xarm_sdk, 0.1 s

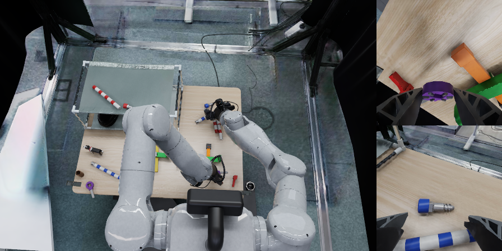R 605 -42 42, 66 32 -68, 43 -90 0, 72. L 268 -55 67, 18 -35 -92, 72 69 -13, 34. Camera -23 53 1304, 38 2 -92, 5 -100 0
right.set_servo_cartesian([604.9, -42.2, 42.0, -179.7, -47.1, 25.4])
right.set_gripper_position(782)
left.set_servo_cartesian([268.4, -55.0, 66.9, -172.2, 22.1, 136.8])
left.set_gripper_position(363)

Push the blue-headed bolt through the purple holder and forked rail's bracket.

right.set_servo_cartesian([617.0, -34.7, 29.9, -179.9, -47.0, 25.9])
right.set_gripper_position(794)
left.set_servo_cartesian([268.5, -55.0, 67.1, -172.2, 22.1, 136.8])
left.set_gripper_position(223)
